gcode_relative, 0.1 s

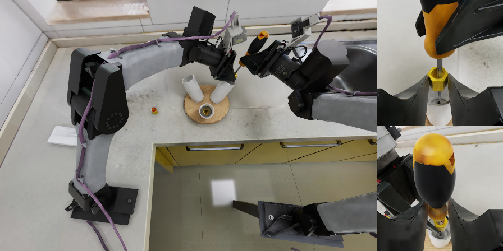R 460 -121 193, 73 68 0, 61 -65 -44, 24. L 445 -90 128, 8 -90 -43, -97 -17 17, 24. Camera 47 9 555, 40 8 -91, 10 -99 -5

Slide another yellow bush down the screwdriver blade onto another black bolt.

T1 G91 G1 X-0.5 Y0.7 Z-1.4 A0.0 B0.0 C0.0 S0.0
T2 G91 G1 X0.0 Y0.0 Z0.0 A0.0 B0.0 C0.0 S0.0
